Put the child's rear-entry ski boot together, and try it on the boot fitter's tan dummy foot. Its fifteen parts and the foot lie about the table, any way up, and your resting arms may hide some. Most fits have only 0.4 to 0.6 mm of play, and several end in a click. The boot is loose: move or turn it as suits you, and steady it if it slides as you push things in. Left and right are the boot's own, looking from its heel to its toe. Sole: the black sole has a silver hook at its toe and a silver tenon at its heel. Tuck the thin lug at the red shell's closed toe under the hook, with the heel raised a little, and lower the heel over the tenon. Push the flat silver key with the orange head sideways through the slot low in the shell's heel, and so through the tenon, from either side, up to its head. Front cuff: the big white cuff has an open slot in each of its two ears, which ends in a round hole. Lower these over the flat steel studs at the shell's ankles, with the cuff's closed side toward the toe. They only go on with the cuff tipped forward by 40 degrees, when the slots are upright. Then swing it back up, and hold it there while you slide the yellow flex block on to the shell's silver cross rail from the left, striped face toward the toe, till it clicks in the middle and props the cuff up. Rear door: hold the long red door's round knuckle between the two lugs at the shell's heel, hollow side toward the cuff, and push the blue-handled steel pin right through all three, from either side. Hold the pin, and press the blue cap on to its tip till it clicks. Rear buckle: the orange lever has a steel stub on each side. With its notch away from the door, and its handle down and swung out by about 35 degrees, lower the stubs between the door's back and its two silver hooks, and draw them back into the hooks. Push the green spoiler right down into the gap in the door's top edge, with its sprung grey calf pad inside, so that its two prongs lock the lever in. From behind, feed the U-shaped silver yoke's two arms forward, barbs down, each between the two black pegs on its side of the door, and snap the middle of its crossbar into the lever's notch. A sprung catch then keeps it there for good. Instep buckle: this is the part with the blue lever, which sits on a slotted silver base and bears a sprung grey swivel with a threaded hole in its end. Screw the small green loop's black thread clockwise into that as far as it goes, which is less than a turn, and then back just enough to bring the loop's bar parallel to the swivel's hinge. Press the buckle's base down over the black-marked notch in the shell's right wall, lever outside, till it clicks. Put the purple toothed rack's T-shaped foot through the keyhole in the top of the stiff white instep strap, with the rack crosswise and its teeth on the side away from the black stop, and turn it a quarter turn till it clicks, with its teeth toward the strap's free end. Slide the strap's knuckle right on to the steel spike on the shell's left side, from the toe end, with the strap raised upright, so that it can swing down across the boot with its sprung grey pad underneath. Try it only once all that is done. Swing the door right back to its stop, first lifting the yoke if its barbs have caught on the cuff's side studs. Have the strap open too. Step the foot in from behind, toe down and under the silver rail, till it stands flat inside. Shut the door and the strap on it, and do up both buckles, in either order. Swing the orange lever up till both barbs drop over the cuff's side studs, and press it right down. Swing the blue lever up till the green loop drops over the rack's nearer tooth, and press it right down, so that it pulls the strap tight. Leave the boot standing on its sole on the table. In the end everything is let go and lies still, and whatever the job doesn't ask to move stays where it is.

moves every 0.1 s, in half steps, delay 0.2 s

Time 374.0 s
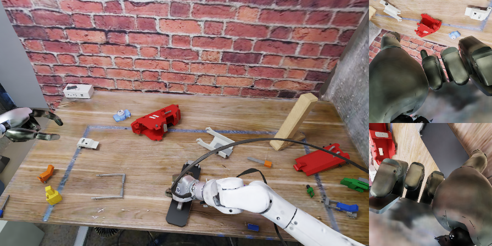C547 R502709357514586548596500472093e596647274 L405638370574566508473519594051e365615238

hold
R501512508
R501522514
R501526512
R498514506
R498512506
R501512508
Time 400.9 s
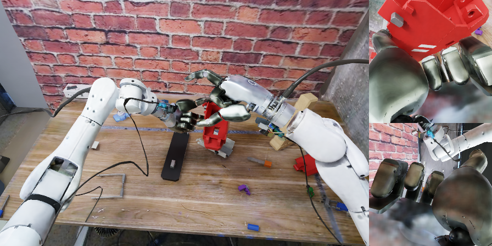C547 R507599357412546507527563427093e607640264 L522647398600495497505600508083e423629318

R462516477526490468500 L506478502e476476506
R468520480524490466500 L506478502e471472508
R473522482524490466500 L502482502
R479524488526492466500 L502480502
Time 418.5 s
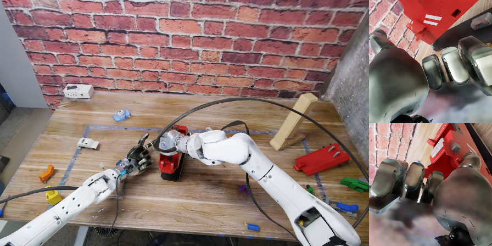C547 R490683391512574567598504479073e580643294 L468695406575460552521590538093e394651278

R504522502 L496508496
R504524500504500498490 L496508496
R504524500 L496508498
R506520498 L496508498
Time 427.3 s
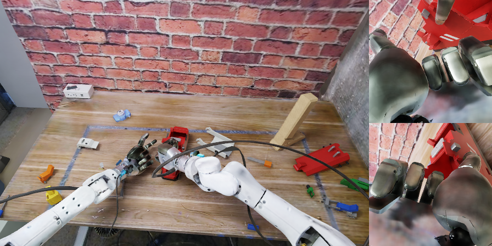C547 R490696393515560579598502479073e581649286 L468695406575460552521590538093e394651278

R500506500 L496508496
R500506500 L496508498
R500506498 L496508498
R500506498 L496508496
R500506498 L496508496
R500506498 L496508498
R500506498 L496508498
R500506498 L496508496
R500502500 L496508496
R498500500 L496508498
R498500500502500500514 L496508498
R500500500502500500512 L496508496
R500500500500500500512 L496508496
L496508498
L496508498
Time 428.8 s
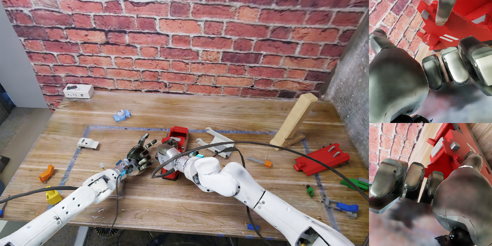C547 R490696393515560579598502479079e581649286 L468695406575460552521590538093e394651278

R500496504 L496508496
R500496504 L496508496
R500494502502500500515 L496508498
R500494502502500500515 L496508498
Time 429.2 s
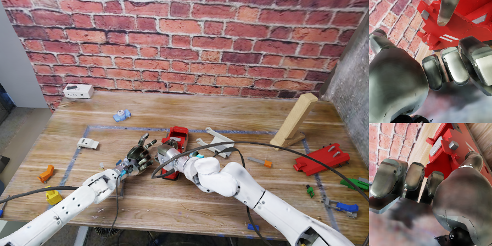C547 R490697393515560578598502479079e581649286 L468695406575460552521590538093e394651278

R500494502500500500509 L496508496
R500494502 L496508496
R500494502 L496508498
R502492504 L496508498
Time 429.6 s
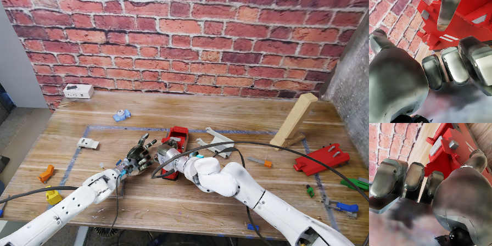C547 R490697392515560578598502480093e581649286 L468695406575460552521590538093e394651278

R500492504 L496508496
R500494504 L496508496
R500494504 L496508498
R500494504 L496508498
R500494504 L496508496
R500494504 L496508496
R500496502 L496508498
L496508498
L496508496
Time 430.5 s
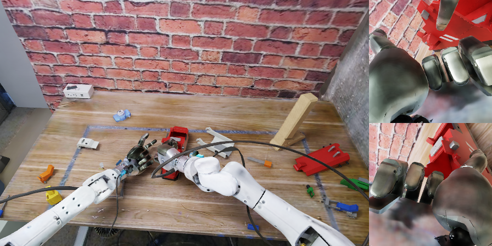C547 R490695392516560578598502479093e582649285 L468695406575460552521590538093e394651278

R502462472500504502500 L496508496
R506428443498508506500 L496508498
R527404456497514512460 L496508498
R555402484493522517460 L496508496
R575402505491528519471 L496508496
R579408508491530521491 L496508498
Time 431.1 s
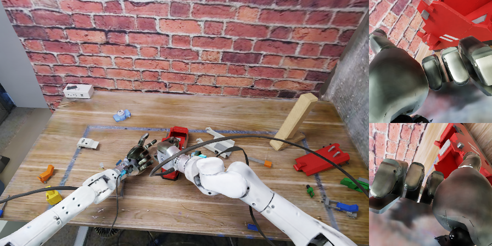C547 R496678385519566573594510467050e586649283 L468695406575460552521590538093e394651278

R581448508491532521500 L496508498
R583484508489532521500 L496508496
R578522502488530521500 L496508496
R576534502487530519500 L496508498
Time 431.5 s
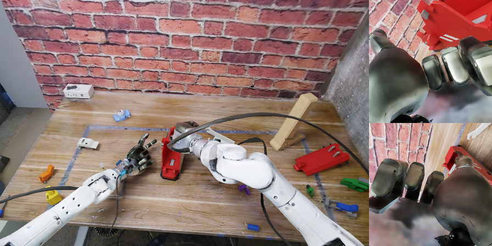C547 R511668387523574564583520447042e590649278 L468695406575460552521590538093e394651278

R552532496491520513500 L496508498
R552534498491520513500 L496508496
R560536500489526517500 L496508496
R552532500491520513500 L496508498
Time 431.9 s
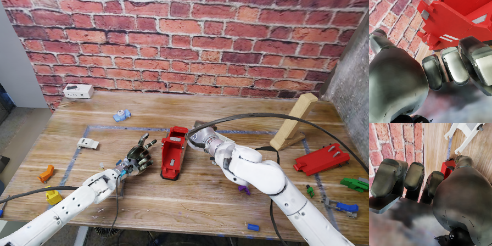C547 R522673387523580555570525434042e591652271 L468695406575460552521590538093e394651278

R552534498491520515500e512504473 L496508498
R560536500489524519500e512504469 L496508496
R554532500491520513500 L496508496
R552532498491520513500 L496508498
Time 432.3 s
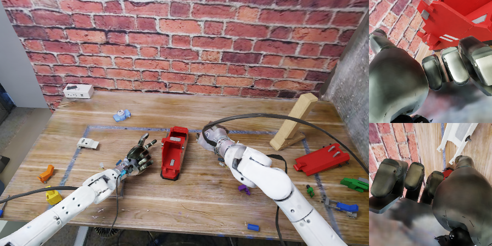C547 R532678388522585547556528422042e592653266 L468695406575460552521590538093e394651278

R560534500489526517500 L496508498
R550530500491520513500 L496508496
R548532498491520515500 L496508496
R556534500489524519500 L496508498
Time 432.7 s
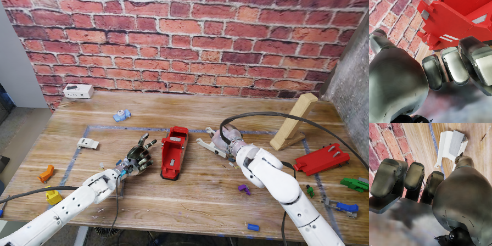C547 R541683388520589540544528415042e593655263 L468695406575460552521590538093e394651278

R548528500491520515500 L496508498
R550530500491520513500 L496508496
R556532500491526517500 L496508496
R550528500491522515500 L496508498
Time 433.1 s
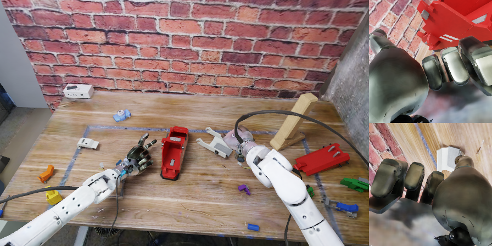C547 R550687389515593532529527408042e592656260 L468695406575460552521590538093e394651278

R546530499491520515500 L496508498
R556532502489524519500 L496508496
R550528500491520515500 L496508496
R552528500493520515500 L496508498
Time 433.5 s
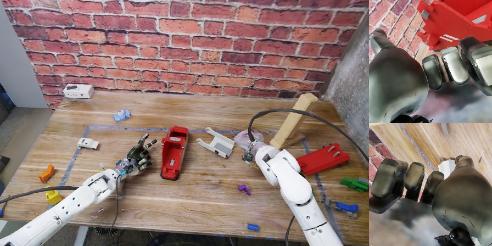C547 R562693390509597524509523403042e590658259 L468695406575460552521590538093e394651278

R556532500491524517500 L496508498
R548530500491520513500 L496508496
R548528500491522515500 L496508496
R556528504491526519500 L496508498
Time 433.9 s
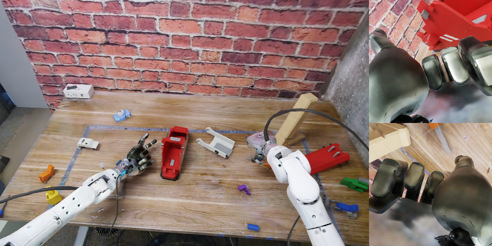C547 R571698390502598517493517402042e589658259 L468695406575460552521590538093e394651278

R548522504493520515500e502496506 L496508498
R546522503493518515500e505494510 L496508496
R548522504493520513500 L496508496
R554522504493522513500 L496508498
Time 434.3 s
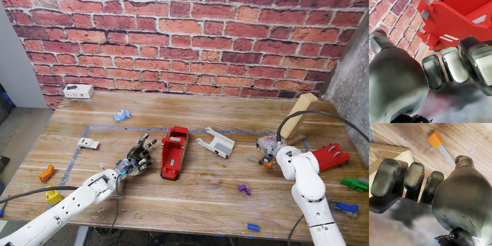C547 R579703390494599513480511403042e588659260 L468695406575460552521590538093e394651278

R526510504497512508500 L496508498
R522508502496508506500 L496508496
R522510502497510508500 L496508496
R524512502497510508500 L496508498
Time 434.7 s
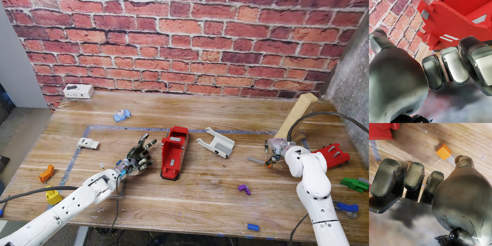C547 R586706390489599510469506405042e588658261 L468695406575460552521590538093e394651278

R518510503496508506500 L496508498
R516508503496506504500 L496508496
R514504503498506504500 L496508496
R514504501498508504500 L496508498
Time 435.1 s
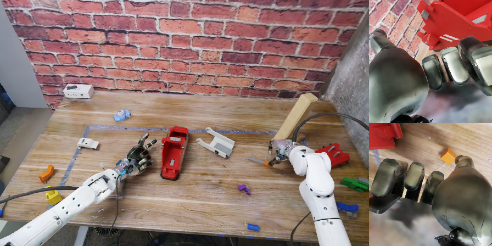C547 R590708391485599508464502407042e588658263 L468695406575460552521590538093e394651278

R512506501498508504500 L496508498
R510506501498504504500 L496508496
R506504502 L496508496
L496508498
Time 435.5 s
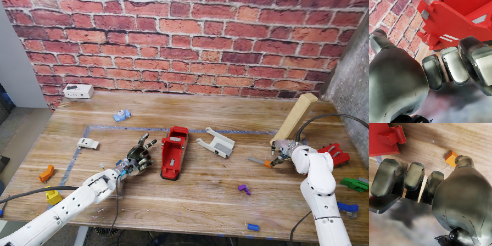C547 R593709391483598508460500408042e588658264 L468695406575460552521590538093e394651278

L496508498
L496508496
L496508496
L496508498
L496508498
L496508496
L496508496
L496508498
L496508498
L496508496
L496508496
R496514498500502500500 L496508498
R494528498 L496508498
R492534495498504500500 L496508496
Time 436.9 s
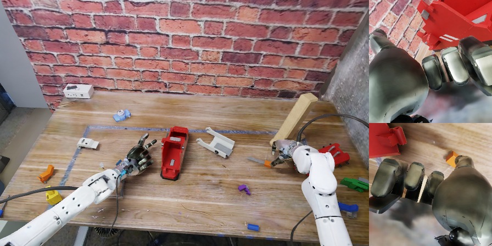C547 R594709391483598508459501409042e587658264 L468695406575460552521590538093e394651278

R491534493 L496508496
R492528497 L496508498
R494524496 L496508498
R494522496 L496508496
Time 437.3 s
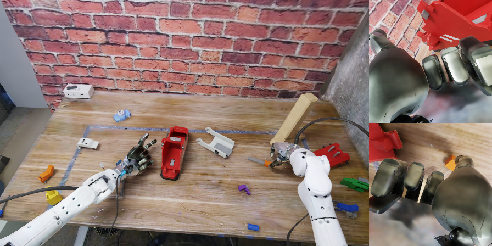C547 R593714391483598508458500409042e586659264 L468695406575460552521590538093e394651278

R494520496 L496508496
R494520496 L496508498
R494516496500500500487 L496508498
R496514496500500500487 L496508496
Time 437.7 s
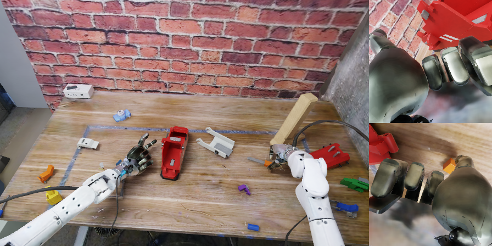C547 R592717391483598509457500410042e585659264 L468695406575460552521590538094e394651278

R496512496498500500467 L496508496
R498510496498500500473 L496508498
R496506496498500500484 L496508498
R496506494498500500484 L496508496
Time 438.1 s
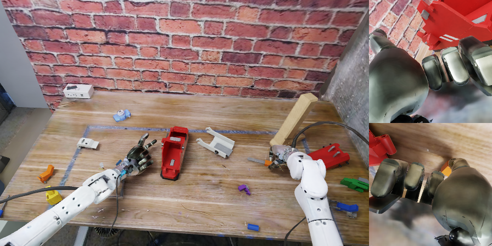C547 R592718392483598509457501410020e585659264 L468695406575460552521590538094e394651278

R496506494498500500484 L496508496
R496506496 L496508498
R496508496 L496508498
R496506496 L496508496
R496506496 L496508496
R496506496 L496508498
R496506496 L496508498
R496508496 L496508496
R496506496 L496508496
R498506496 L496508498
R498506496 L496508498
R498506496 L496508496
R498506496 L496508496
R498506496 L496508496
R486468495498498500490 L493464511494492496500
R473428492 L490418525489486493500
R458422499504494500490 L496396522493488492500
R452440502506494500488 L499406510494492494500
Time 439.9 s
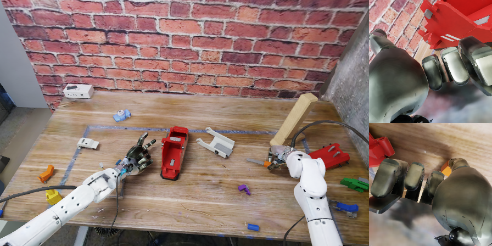C547 R588714389482598505458497409015e585659264 L467689409571461558522591535094e392650278

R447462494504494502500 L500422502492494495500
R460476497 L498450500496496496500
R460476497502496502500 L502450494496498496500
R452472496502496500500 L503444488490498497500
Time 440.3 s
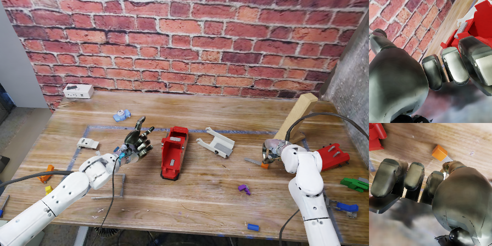C547 R579705389481598507462499408000e584660263 L467672410566461564524592531094e388646278

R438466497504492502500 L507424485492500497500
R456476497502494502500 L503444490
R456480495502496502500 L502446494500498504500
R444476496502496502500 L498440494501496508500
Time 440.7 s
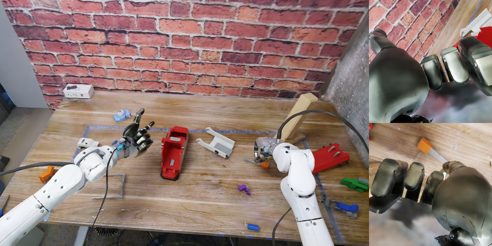C547 R570701388480598507465499406000e582661263 L468661408565462566526592527094e386643278

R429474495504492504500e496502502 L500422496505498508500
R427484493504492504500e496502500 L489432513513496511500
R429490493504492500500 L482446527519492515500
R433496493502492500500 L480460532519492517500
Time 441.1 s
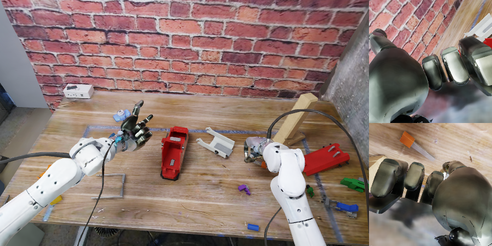C547 R557698386478597507469499405000e579663263 L467649409566464566518593533094e384641280

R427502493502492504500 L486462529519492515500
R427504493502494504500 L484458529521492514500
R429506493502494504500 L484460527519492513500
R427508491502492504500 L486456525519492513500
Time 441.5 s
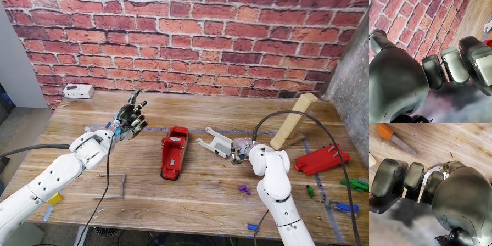C547 R543700384476597506473499404000e575664263 L464640415566461564506588547094e385640282

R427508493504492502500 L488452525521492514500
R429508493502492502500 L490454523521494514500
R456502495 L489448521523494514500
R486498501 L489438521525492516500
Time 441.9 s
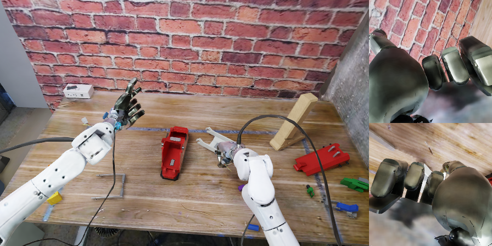C547 R531702382475597505478500402000e572665263 L461631418567459562496581558094e386639285

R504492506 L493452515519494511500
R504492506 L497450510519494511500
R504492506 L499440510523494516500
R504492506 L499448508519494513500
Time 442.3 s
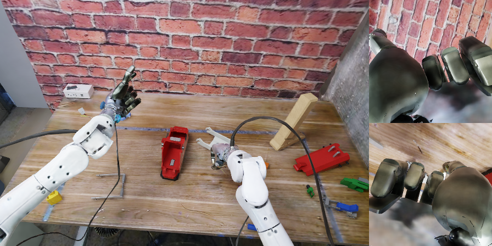C547 R529703382474597505479499402000e570666263 L460621421569456558486570570094e387638287

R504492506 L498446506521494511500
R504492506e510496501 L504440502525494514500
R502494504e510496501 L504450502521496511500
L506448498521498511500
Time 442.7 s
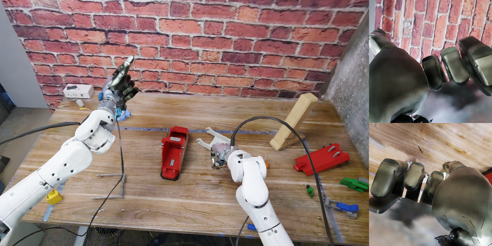C547 R529702382474596505479500402000e570666263 L460608422571454553477556580094e388638290

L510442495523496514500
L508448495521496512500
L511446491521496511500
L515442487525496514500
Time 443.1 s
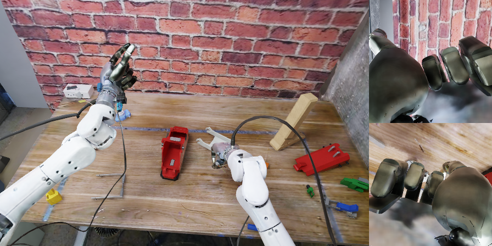C547 R529702382474596506479500402000e571665263 L462597421574452548471541586094e389637292

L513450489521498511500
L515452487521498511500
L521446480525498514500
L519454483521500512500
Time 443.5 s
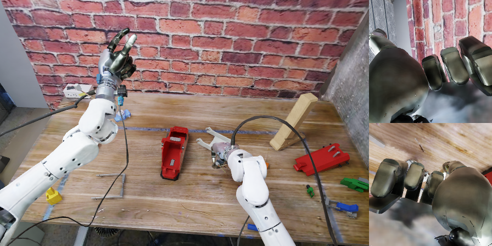C547 R529702382474596506479500402000e571665263 L464587418577452542466524591094e391636295

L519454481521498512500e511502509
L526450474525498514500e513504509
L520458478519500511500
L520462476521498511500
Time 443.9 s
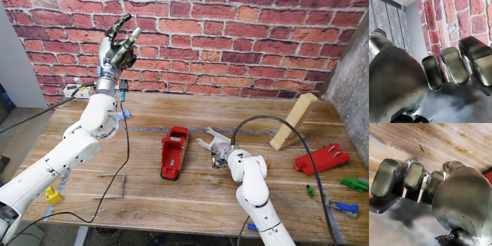C547 R529702382474596506479500402000e571665263 L470576413582453534464504593094e392635297

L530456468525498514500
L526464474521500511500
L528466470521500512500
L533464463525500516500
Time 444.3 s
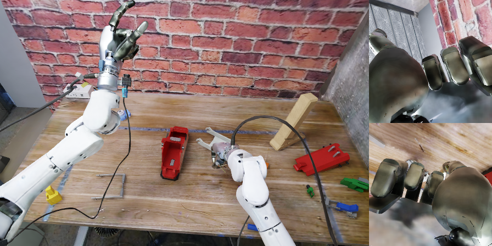C547 R529702382474596506479500402000e571665263 L474568407585455527464487592094e393634299

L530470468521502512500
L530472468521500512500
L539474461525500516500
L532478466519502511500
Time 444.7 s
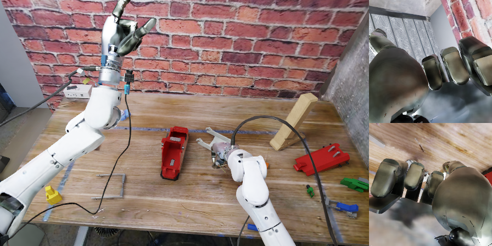C547 R529702382474596506479500402000e571665263 L480562400589460520466469589094e394633301

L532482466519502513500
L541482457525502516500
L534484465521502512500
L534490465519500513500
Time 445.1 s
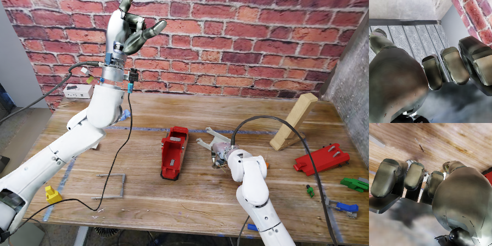C547 R529702382474596506479500402000e571665263 L489557390594467512472450582094e395631303

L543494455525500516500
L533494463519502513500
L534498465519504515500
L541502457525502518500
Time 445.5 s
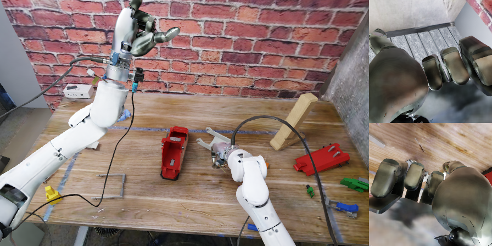C547 R529702382474596506479500402000e571665263 L496555382597475507478436574094e396630305

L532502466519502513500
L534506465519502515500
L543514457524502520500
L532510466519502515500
